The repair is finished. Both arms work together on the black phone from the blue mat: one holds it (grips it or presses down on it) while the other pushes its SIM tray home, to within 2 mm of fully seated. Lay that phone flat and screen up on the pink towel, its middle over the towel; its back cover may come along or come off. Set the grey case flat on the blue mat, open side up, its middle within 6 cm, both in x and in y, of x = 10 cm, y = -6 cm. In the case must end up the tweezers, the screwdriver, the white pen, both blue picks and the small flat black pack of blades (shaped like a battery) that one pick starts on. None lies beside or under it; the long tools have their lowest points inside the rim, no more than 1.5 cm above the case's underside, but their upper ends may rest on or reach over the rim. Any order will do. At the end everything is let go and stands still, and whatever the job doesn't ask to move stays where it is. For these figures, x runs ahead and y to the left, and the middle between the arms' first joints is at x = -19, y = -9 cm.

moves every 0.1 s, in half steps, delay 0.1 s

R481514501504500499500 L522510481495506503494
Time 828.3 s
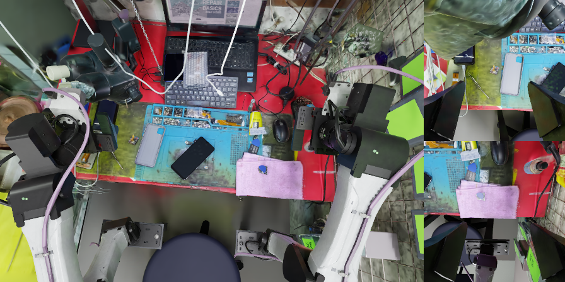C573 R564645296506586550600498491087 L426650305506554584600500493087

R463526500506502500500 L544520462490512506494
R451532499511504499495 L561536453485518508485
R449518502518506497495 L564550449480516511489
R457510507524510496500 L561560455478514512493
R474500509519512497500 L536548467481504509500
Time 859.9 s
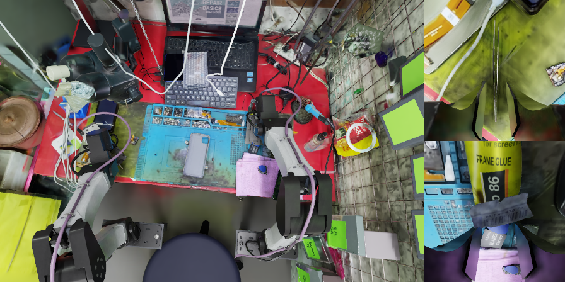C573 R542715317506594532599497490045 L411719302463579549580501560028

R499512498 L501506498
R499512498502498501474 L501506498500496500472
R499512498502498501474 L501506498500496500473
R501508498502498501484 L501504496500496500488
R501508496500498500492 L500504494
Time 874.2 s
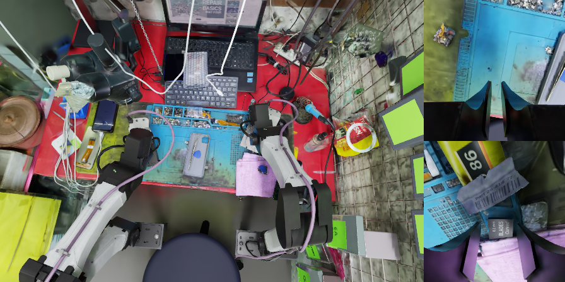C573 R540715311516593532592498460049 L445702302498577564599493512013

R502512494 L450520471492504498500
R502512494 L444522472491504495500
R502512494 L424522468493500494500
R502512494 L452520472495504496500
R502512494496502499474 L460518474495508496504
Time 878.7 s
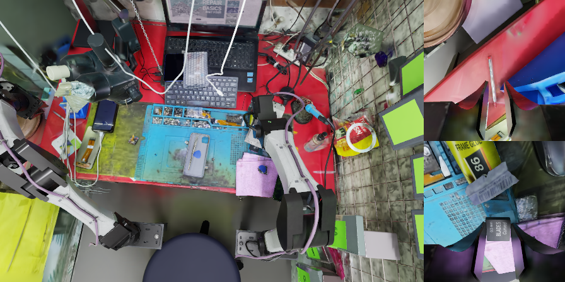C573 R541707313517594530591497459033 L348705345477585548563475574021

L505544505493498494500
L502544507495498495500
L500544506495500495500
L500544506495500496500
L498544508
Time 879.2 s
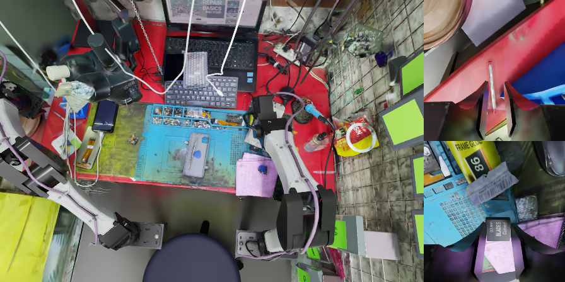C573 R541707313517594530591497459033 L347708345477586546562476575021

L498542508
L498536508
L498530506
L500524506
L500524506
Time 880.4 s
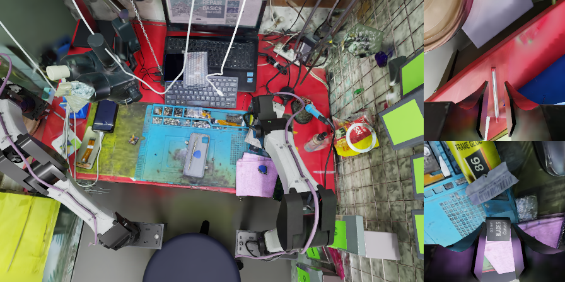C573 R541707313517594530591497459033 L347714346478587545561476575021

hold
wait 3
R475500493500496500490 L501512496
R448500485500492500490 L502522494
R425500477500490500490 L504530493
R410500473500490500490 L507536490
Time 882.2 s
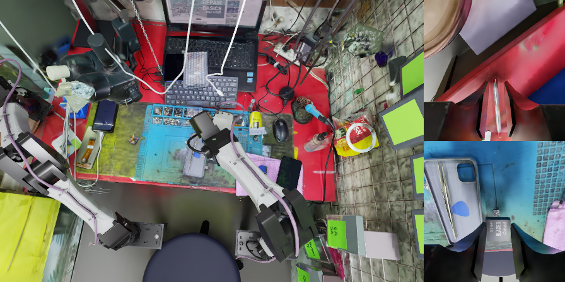C573 R500705301507594534598499482033 L346720347477585547562476575021

R425526479500500494490 L510518486495500495500
R430540474502502494490 L510518486495500495500
R447546475502504494490 L510516486495500495500
R467562491502506494490 L512518487495500495479
R487580503503508497490 L510518486495500495479
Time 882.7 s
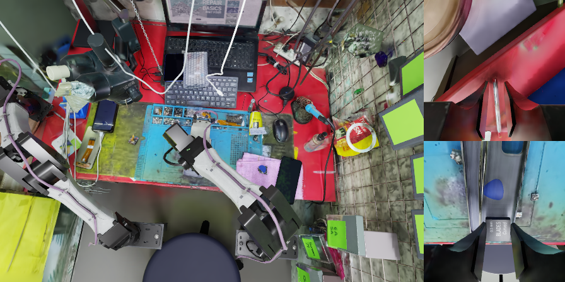C573 R487709295506594533599498488033 L346720347476585547562476575009

R501558519503508497490 L512514487495500495491
R508528529504508495490 L512514487495500495495
R502508532505506497490 L512514487495500495495
R498504529507506498490 L512514487495500495495
R498508522505504497490 L509492490495500495495
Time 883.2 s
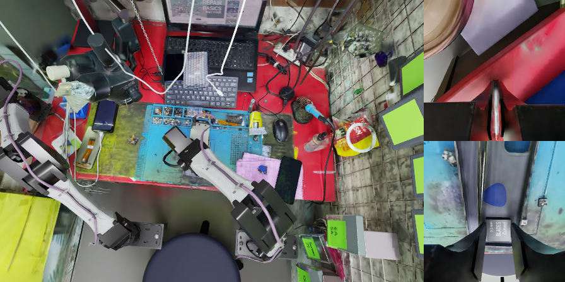C573 R488714295507595532599497486033 L346720347476585547561476575006

R497508520505504497490 L507468491495502495495
R497508520505504497514 L504442493495502495495
R497508520505504497510 L499418498495502495495
R495484517505502497507 L495428503
R497458512 L501458496
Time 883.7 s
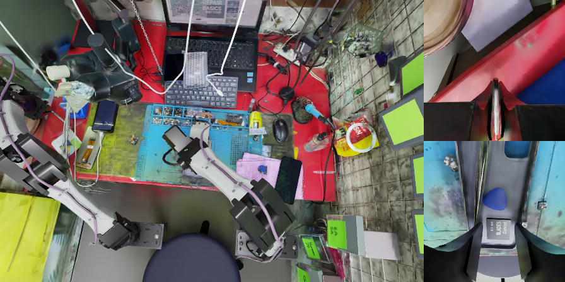C573 R487714297508594533599497485043 L345710348475584547562476575006

R513434506502498499500 L511494484493500494495
R535426495499492498500 L510502486493500494495
R568442486495482496500 L505498491495500495495
R588452483497472497500 L505498491
R592472476496464499500 L502496494
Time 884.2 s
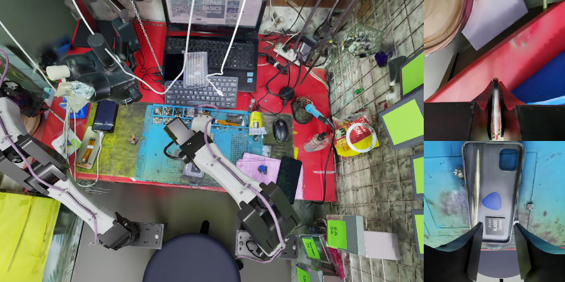C573 R493704301507593537599498488043 L347711346478587544561477576006

R593492466492458498493 L498492499
R586500468492454500493 L497488503
R575498477495454505495 L496490505
R571494483496452507500 L499494504
R569492482498450508500
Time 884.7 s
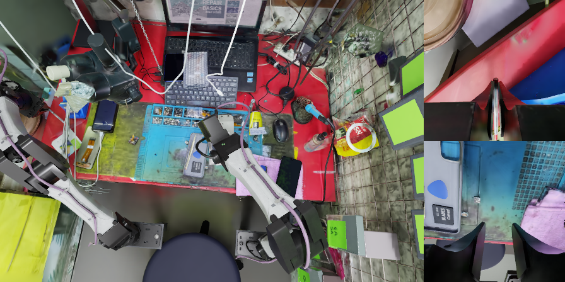C573 R514703298504595532600494507036 L347709346478587544561477576006

R568494482498450508500
R570496480498448506494
R568496482500448508494
R566498481500448508500
R560504479500452508500
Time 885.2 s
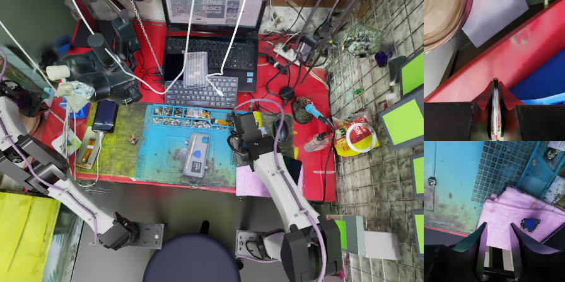C573 R532702297497595530596494527030 L347709346478587544561477576006

R548510478500454508500
R536514477498460508500
R524512480500464508500
R511506484500470508500
R502512484500478508500
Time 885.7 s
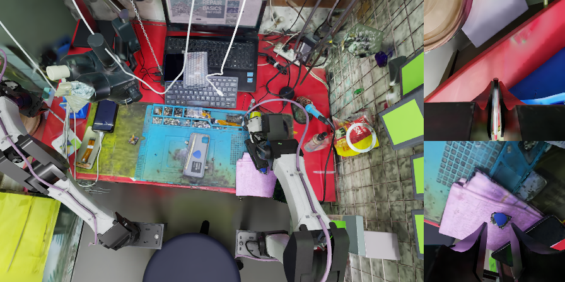C573 R543704297492596528590494543030 L347709346478587544561477576006

R497516482500482508500
R495522482500486508500
R494522486502490509500
R494520492502492509500
R493518494504492509500
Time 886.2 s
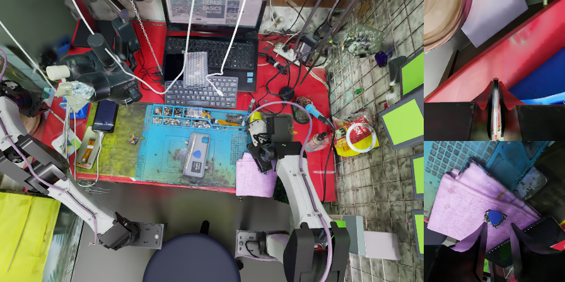C573 R545707295491596527588495547030 L347709346478587544561476576006

R491518493501492511500
R488518490501492511500
R486514492501492511500
R484512489499492510500
R484510489500494508500
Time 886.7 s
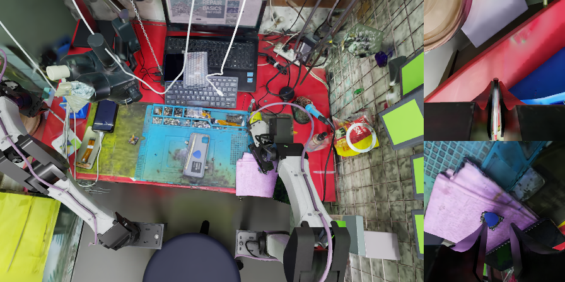C573 R546708296491596528587494548030 L347709346478587544561476576006

R484510489500494508500
R484510489500494508500
R486506492500496508500
R490500497500496506500
R494498500
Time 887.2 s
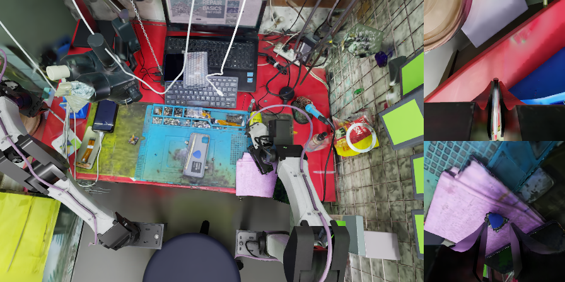C573 R545709294487596527587498550030 L347709346478587544561476576006

hold
hold
hold
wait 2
R503506497501502498495
R504512493501502498495
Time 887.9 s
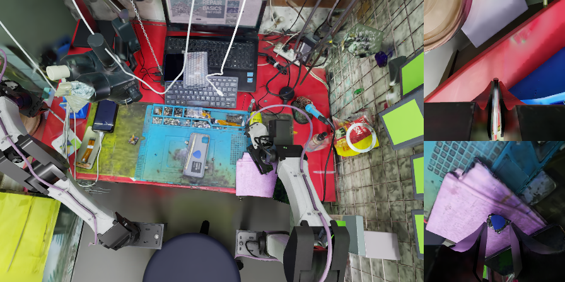C573 R544710294486595527586499551029 L347709346478587544561476576006

R504516493
R504514499
R505514505
R505516505
R503518503
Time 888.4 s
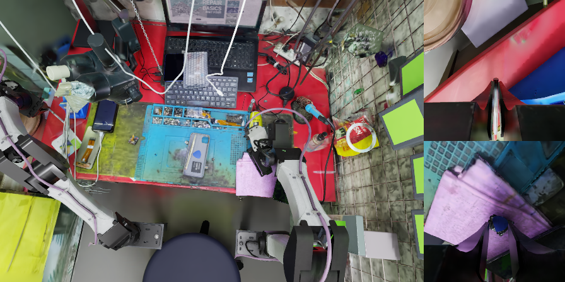C573 R544712293486595527586498551026 L347709346478587544561476576006

R503514503
R503510503
R503510503
R504510501
R504510499
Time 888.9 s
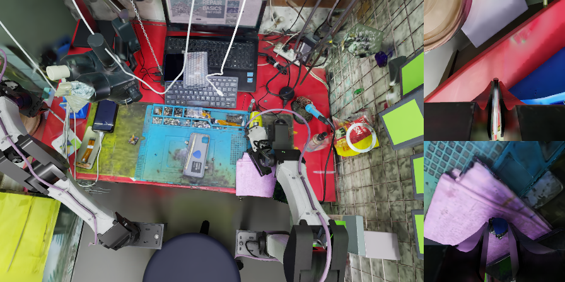C573 R544713294486595528586498551026 L347709346478587544561476576006

R504510499
R503510497
R503508497
R503508497496500499486
R503508497496500499486
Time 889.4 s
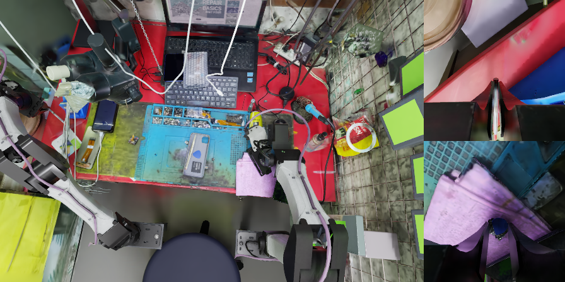C573 R545713294486595529586497551021 L347709346478587544561476576006

R502506494496500501491
R500506492
R500506492
R502506492
R502506492
R500506492
R500506492
R502506492
R502506492
R502506492
R500506492
R502506492
R502506492
R500506492
R500504492
R500506492
R502506492
R502506492
R500506492
R501494496
R501482498
R500476500496488499511
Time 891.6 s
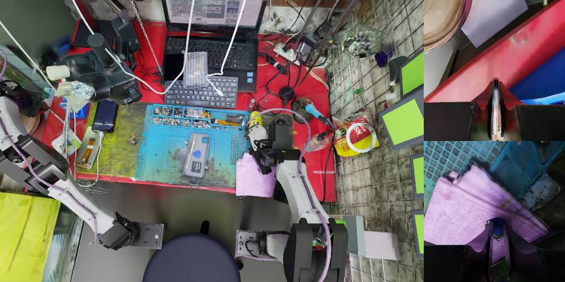C573 R545713294486595529586497550013 L347709346478587544561476576005

R498472506498476499512
R496474505498466499516
R495478505499460502509
R493478504501468502505
R493478504503478503500
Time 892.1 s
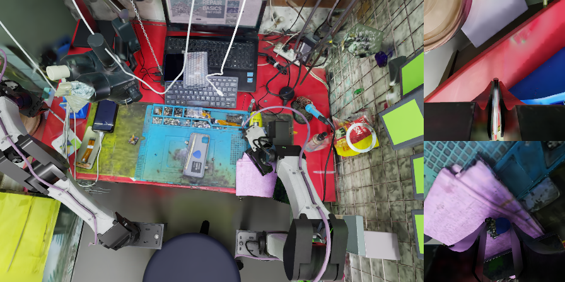C573 R545713294484596524577498563032 L347709346478587545561476576005

R492476508503488503500
R492476508503492505500
R492476508503494505500
R491476510503496505500
R493480509503498503500
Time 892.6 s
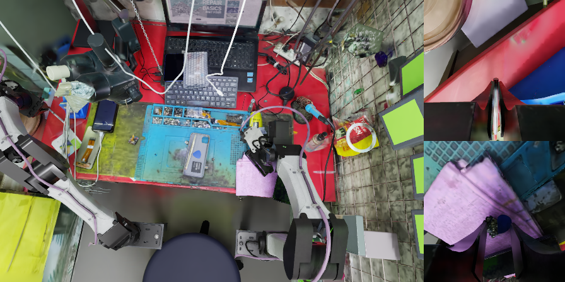C573 R545712295482596523574498567032 L347709346478587545561476576005

R497486503
R498492499
R498494499
R499494504
R501494504
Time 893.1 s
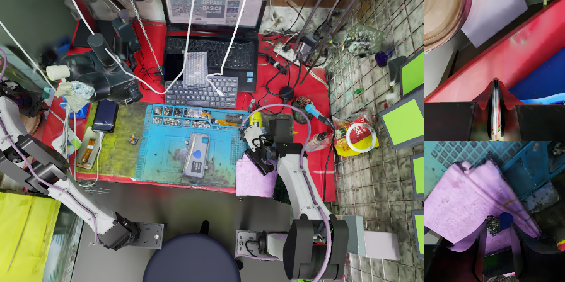C573 R544711295481595523574499567032 L347709346478587545561476576005

R499494504
R499496504
R499496504
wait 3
R503500503502508501500
R505500505502516501500
R505500505502530501500
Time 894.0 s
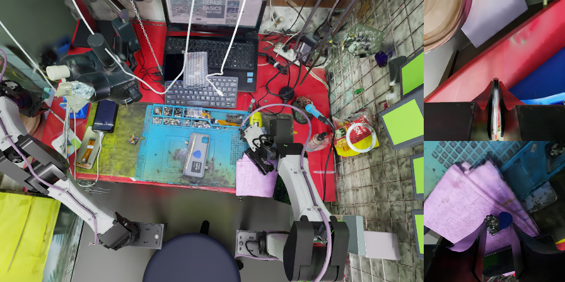C573 R544710295481595524575498566032 L347709346478587545561476576005

R507502506500540500500
R510504507501548498500
R514504510501552496500
R516506511501554496500
R518506511501556496500
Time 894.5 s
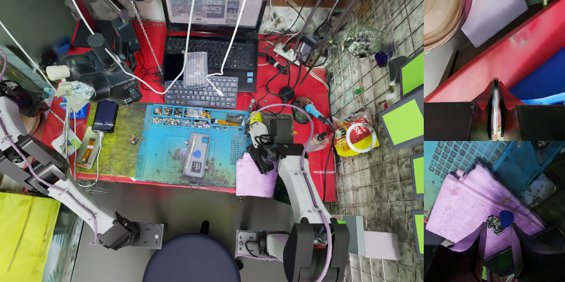C573 R545710295485595527588500547032 L347709346478587545561476576005

R518506511502556494505
R518506511502556494505
R518508511502548494500
R518506511504542495500
R514508508504530495500
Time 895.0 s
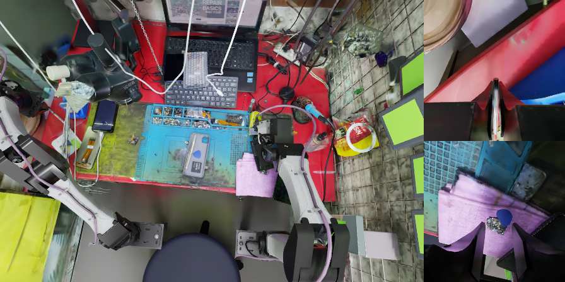C573 R546709296493595529598501522036 L347709346478587545561476576005

R512508508504520495500
R510508507504514495500
R511508505502510494500
R511508505502508494500
R511508505502508494500
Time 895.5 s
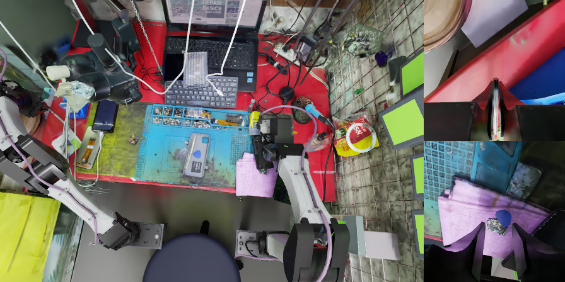C573 R546709296495595530599500516036 L347709346478587544561476576005

R510508503502506494500
R506508500
R503508497
R502510494
R500508492
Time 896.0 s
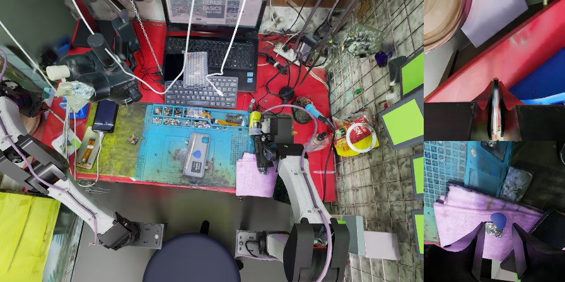C573 R548709297498595532599497513036 L347709346478587544561476576005

R500506494
R499504496
R499504498
R499504498
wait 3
R501510502
R501516504
R501518504
R499520504
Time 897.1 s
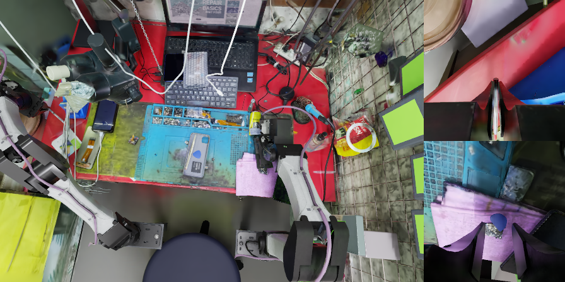C573 R548712297499595530599497513036 L347709346478587544561476576005

R498518506
R500514506
R501514504
R499516502
R500514500
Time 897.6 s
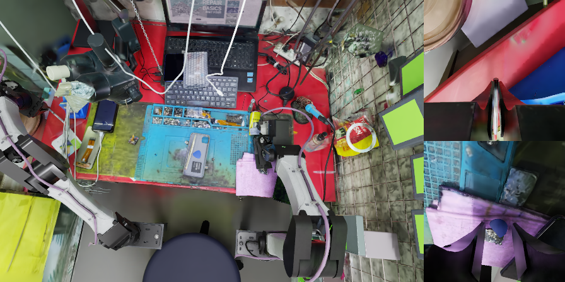C573 R548714297499595531599497513036 L347709346478587544561476576005

R499508502
R499508502
R499506502
R499506502
R499506502
R499506502
R499506502
R499506502500500500479
R499504502500500500479
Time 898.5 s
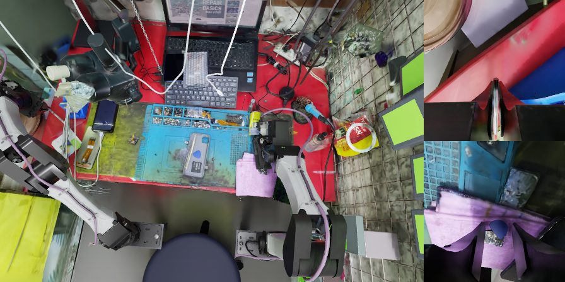C573 R548715297498595531599497513031 L347709346478587544561476576005

R500506500500500500485
R499506496498500501493
R499506496498498501493
R501504496498500501493
R501504496
R501504496
R501504496
R501506496
R501504496
R501504496
R501504496
R501504496
R501504496
R501504496
R501504496
R501504496
R501504496
R501504496
R501504496
R501496498
R499486502
R499476502
R499466502
R499468502
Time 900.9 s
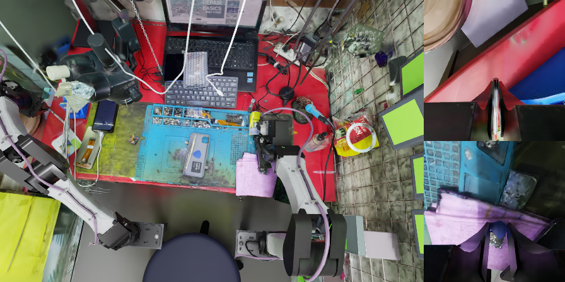C573 R548715298499595531599497513023 L347709346478587544561476576005

R499468502
R499472502
R501472502
R501472504
R501472504
